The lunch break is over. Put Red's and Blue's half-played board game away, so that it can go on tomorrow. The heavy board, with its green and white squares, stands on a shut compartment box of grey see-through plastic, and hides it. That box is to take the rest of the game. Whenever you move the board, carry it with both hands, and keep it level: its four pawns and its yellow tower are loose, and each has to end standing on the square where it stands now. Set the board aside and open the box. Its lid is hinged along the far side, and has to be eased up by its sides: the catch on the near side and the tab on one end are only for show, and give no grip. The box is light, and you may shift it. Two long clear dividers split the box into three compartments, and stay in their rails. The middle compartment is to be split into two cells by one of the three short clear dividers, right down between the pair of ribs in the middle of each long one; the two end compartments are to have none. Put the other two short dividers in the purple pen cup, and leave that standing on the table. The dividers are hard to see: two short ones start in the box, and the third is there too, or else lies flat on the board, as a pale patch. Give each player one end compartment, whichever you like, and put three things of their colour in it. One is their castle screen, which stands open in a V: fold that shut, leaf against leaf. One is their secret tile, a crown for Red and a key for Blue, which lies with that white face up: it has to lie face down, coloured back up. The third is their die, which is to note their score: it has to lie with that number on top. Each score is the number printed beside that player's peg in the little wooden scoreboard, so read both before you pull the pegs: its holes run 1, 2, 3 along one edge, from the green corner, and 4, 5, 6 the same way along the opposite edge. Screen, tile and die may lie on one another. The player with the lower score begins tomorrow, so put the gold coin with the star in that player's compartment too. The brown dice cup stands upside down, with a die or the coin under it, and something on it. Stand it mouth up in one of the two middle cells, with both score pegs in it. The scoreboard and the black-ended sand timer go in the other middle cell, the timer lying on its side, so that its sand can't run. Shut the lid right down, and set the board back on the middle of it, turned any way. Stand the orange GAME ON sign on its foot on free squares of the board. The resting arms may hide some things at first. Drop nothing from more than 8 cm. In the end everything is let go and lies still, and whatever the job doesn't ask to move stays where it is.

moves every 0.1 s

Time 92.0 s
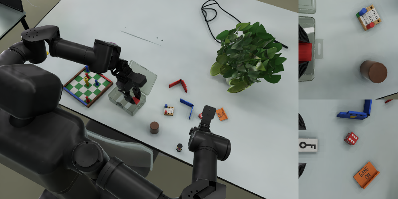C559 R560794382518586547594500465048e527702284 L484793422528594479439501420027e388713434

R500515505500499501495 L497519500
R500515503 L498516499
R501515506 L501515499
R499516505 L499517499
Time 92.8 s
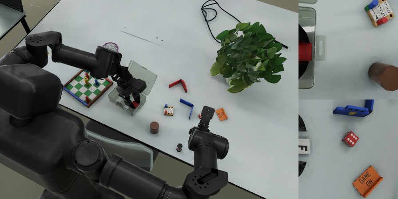C559 R561803386517586548594500466045e530702291 L483803422528594479440500420027e388719433

R499509499 L500507499
R499508500 L500507499e501510496
R499508501 L500508499e500511496
R499508500 L500507497
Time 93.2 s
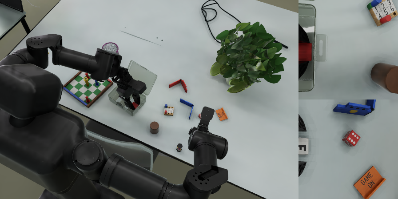C559 R561805387517586548594500466045e530702293 L483806422528594480440500420027e388721432

R499506499 L500504499
R499504498 L501502499
R499502499
R498502499
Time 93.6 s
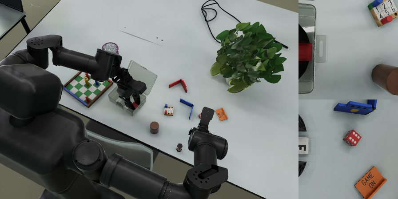C559 R561806386517586547594500466045e531702293 L483807422528594479440500420027e388722432

R498502499
hold
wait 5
R500500500500500500474 L500500500500500500514
R500500500500500500474
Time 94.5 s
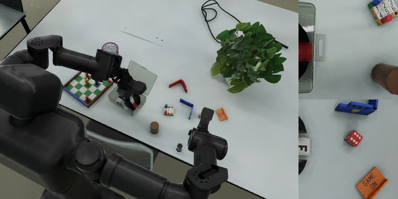C559 R561806386517586547594500466033e531702293 L483807422527594479440500420032e389722431

R500500500500500500480
R500500500500500500493 L500500500500500500495
R500500500500500500493 L500500500500500500492
R500500500500500500493 L500500500500500500493
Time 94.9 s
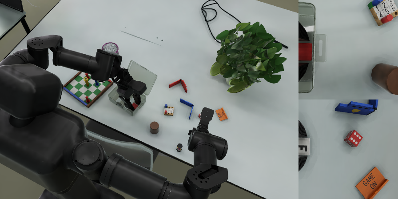C559 R561806386517586547594500466027e531702293 L483807422527594479440500420033e389722432

hold
hold
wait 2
L500485500
L500470500
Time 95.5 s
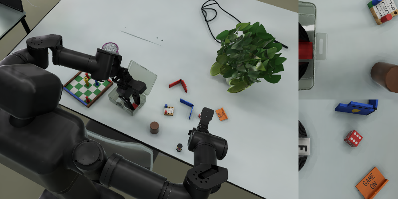C559 R561806386517586547594500466027e531702293 L483804421527594479440499420031e388721432

L502471501
R491486505502500504490 L501470501
R481471509504501508490 L499464500
R477468515507501510490 L500467502498500494500
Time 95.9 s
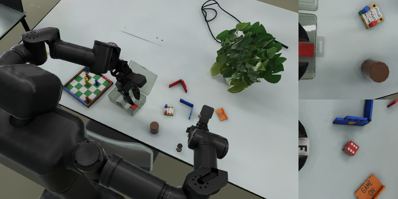C559 R555800388510586550593509465027e530702291 L483791421529593478440500420031e386715434

R473476517508500512490 L497479503495499489500
R477486512506500510490 L493491503494499491500
R478486512505501510490 L494491500494500491500
R474483514506501512490 L495489499494500489500
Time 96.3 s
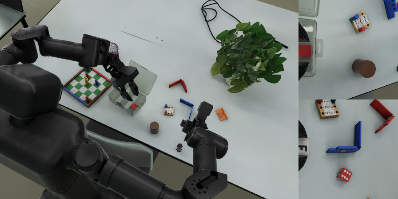C559 R544794394496582557590528466027e529702289 L482785422542586472441502419031e375718438

R478485512506500510490 L495491501494499490500e471517502
R478486512506500510490 L495491500494499490500e472518500
R474484513507501512490 L495489499493499488500
R477486511506501510490 L494491501494499490500
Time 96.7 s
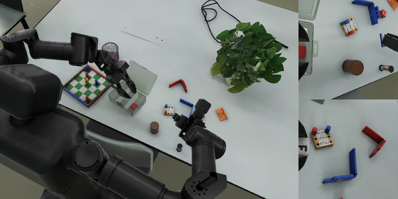C559 R533788399483575565583546469027e529702288 L480781423555576465442505419031e363724438

R477487511506501510490 L494491501494499491500
R473485513507500512490 L495489501493499489500
R476487511505500510490 L495491502494499490500
R476487511505501510490 L494492501494499490500
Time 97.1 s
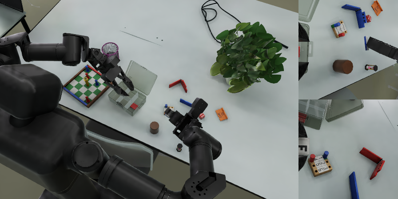C559 R523782404473565571575561473027e529702288 L478777424566564460444506418031e354728437

R472485513507501512490 L495488500493500489500
R475488510505500510490 L494491502494499491500
R475489510505500510490 L495492503494499490500
R472485513507500512490 L494490502493499489500
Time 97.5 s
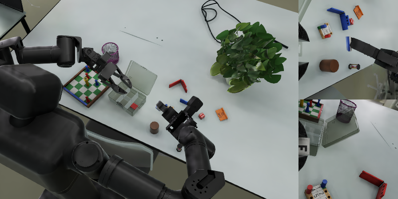C559 R512776409464553577563574478027e529702289 L477772424575549455445508417031e347732434

R475489510505500511490 L494493503494499491500
R475489510505500511490 L494492503494499491500
R472486512506500512490 L494490503493499489500
R474489510505500510490 L494493504494498491500
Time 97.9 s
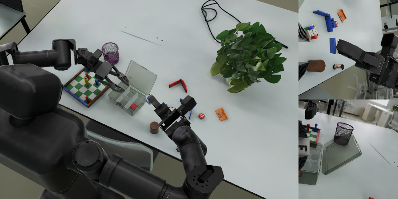C559 R501770414456540581550586485027e530702292 L475768424581533452446509416031e342737431

R475488510505500510490 L494493503494498491500
R472486512506500512490 L494489503493499489500
R474489510505500511490 L494493503494499491500
R474489509505500511490 L495493504494499491500
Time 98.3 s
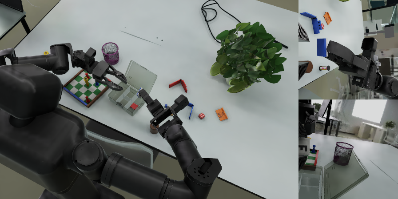C559 R491765419452525584535593492027e531703296 L473764425585517450449509415031e340741427

R474488510505500511490 L495490503494499490500
R475489509505500510490 L495493503494499491500e499515488
R486494505503500506490 L497496501496499495500e500511492
R488496504502500505490 L498497502497499496500
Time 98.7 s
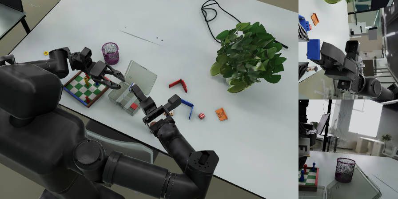C559 R483761422449514585523597498027e533703301 L471761426587505450450509414031e340746424

R489494506503500505490 L498494502497499495500
R487495504502499505490 L498495502497499495500
R490496504501500504490 L498497501497500496500
R492496503502500503490 L499497501498500497500
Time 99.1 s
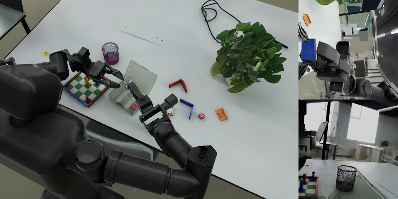C559 R479758424449508585517599501027e533704305 L470759426587497451451509413031e340747423

R493496502502500503490 L499498501498499498500
R495498502 L499497501498500498500
R494498502501500502490 L499497501498500498500
R495497503 L500497502499499498500
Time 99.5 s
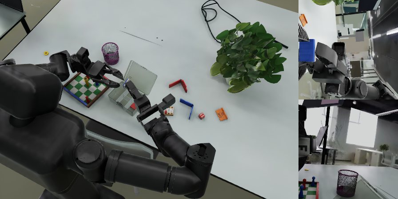C559 R477757425449505586514599503027e534704307 L470758426587494451452509413031e340748422

R495497503501500502490 L499498501499499498500
R497497502
R498498500
hold
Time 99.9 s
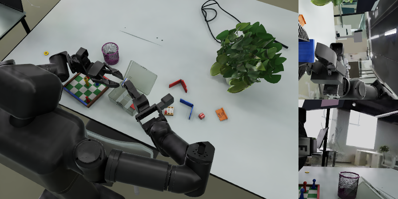C559 R475757425449503586512599503027e534705308 L469758426587492451452509413031e340749421

hold
hold
hold
L505499498500500500520
L508499497500500500520
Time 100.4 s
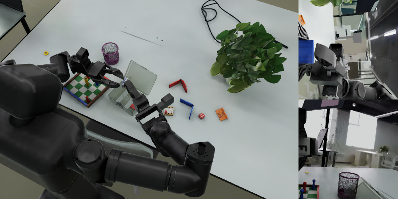C559 R475757425449503586512599503027e534705308 L470757426587492452452509412040e341749421

L508499496500501500516
L506500496500501500507
L505500496
L505501496
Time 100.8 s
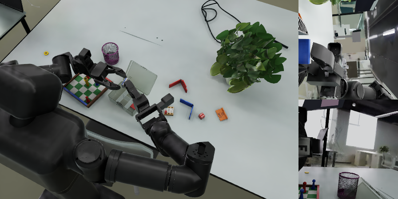C559 R475757425449503586512599504027e534705308 L473757425587491451452508413051e343750421

L506500497
L505500497
L503500498
hold
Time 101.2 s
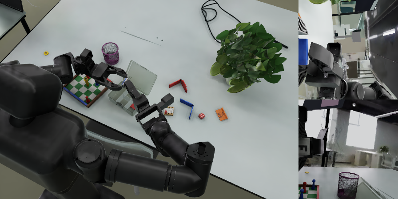C559 R475757425449503586512599504027e534705308 L474757424587491451452509413051e344750421

hold
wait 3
L500500500500500500479
L500500500500500500479
L500500500500500500484
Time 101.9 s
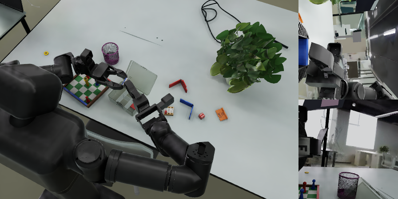C559 R475757425449503586512599504027e534705308 L475757424587492451452509413039e344750421

L500500499500500500492
L500500500500500500492
L500500500500500500492
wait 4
R500500501500500500533
R500500501500500500533
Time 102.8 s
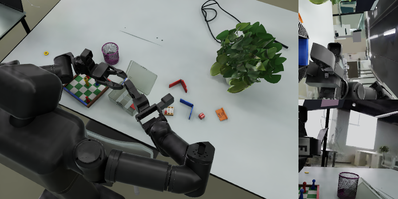C559 R475757425449503586512599504040e534705308 L475757424587492451452509413039e344750421

R500500500500500500527
R501501500500500500511
hold
hold
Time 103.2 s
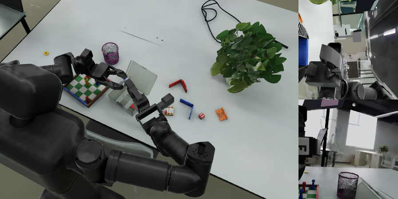C559 R476757425449503586512599504059e534705307 L475757424587492451452509413039e344750422

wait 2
R506500489 L494501505
R512499478 L489501510
R515505479497501494500 L490507512504499507490
R511510485494500488500 L494513509508499514490
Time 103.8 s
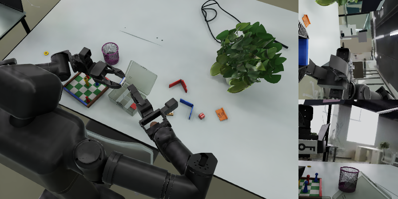C559 R480759418449510585519598500059e532704298 L472760427587500451452508413039e341747423

R510510487493499486500 L496510506510501515490
R510509488493499485500 L496510504510501515490
R511508488493500485500 L496511505510501516490
R510507488494499486500 L496511504510501515490
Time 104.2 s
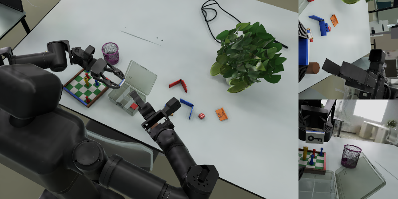C559 R484764412452530582539591489059e529703290 L470766429584527452449508415039e338739429

R510508488494499486500 L497510505510501515490
R511509488493500485500 L496512505510501516490
R510508487493499485500 L497510505511501515490
R510508488494499485500 L497511505510501515490
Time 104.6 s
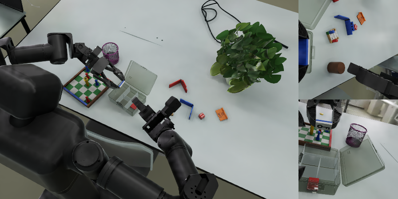C559 R488769407460549577559579481059e527703284 L468772431574552458446508416039e341731433

R511508488494499485500 L497510504510501516490
R510509487493499486500 L497510504510501516490e517488508
R510509488493500486500 L497510503510501515490e520489508
R510509488493499485500 L498510503509501515490
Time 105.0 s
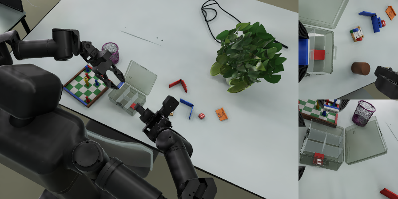C559 R493774401472565571574561473059e525703281 L467778434559574466444507417039e348726437

R509509488493499485500 L497511504509501516490
R510508488494499485500 L497511504510501516490
R509509487494499486500 L497512506510501516490
R510510487493499486500 L497512506510501516490
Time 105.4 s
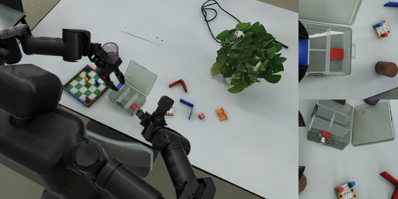C559 R498779396487576563586541469059e525703280 L465783435539589477442504419039e360719440

R509510487492499485500 L496512506510500516490
R509510487493499485500 L496512506510501516490
R503506493496499492500 L498507504505501509490
R502506493496499494500 L498507505505500508490
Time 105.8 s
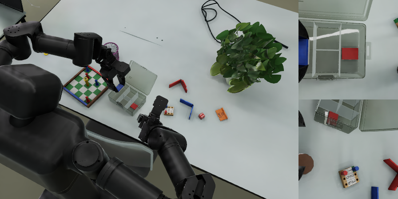C559 R501782391500583556592523467059e526702282 L464787437522597487441503420039e371713440

R505507491495499491500 L496509506506499510490
R504507491495499491500 L498507502506501510490
R501505494497499495500 L498504504503500506490
R501504495498499496500 L499503504503500504490
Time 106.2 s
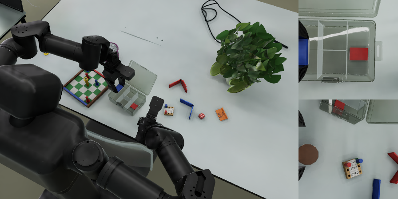C559 R503784389508585552594511467059e527702284 L463790438511599493440501420039e379710438

R503504495498500496500 L498504504503499505490
R502505495497500496500 L498504501503500506490
R502505495497499496500 L498504503503500505490
R501504495498499496500 L498504503503500505490
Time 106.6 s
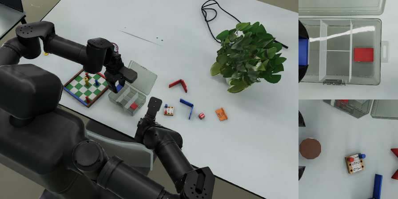C559 R505786387514586549594504467059e528702286 L462792439504600497440500420039e384709437

R502504495498500495500 L498504503503500505490
R500503496498500497500 L499502502502500504490
R499501499 L500501502
L500500502
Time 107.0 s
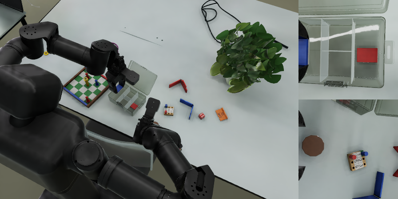C559 R505787386516587547594500467059e528702287 L462793439500600500440499420039e387708436

hold
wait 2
R501509505 L500511500
R502517511500502500500 L500521500
R501514507 L498518498
